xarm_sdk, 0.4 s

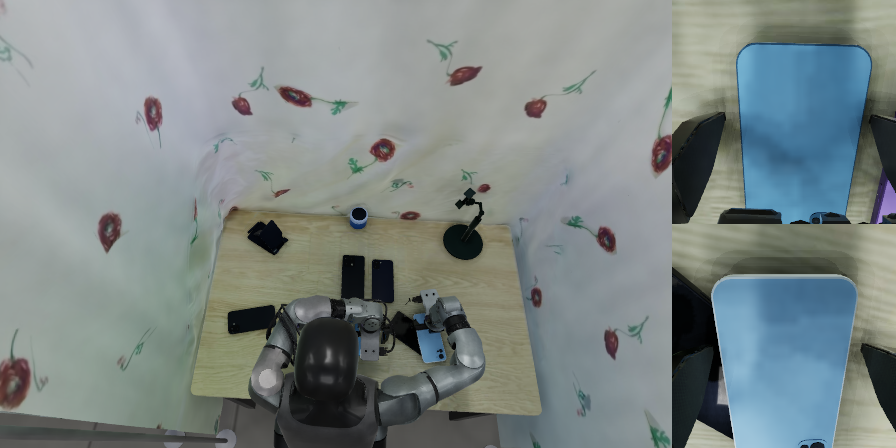R 249 -269 20, 8 1 -100, 20 -98 1, 81. L 190 -89 18, -18 0 -98, -4 100 0, 81. Camera -86 -6 1206, 48 3 -87, 9 -100 1
right.set_servo_cartesian([249.0, -268.9, 20.4, 179.5, -4.5, 11.7])
right.set_gripper_position(846)
left.set_servo_cartesian([189.6, -88.8, 17.9, 179.9, -10.5, -177.9])
left.set_gripper_position(841)

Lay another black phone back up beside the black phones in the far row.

right.set_gripper_position(850)
left.set_servo_cartesian([190.4, -75.7, 44.7, 179.9, -10.1, -176.6])
left.set_gripper_position(850)
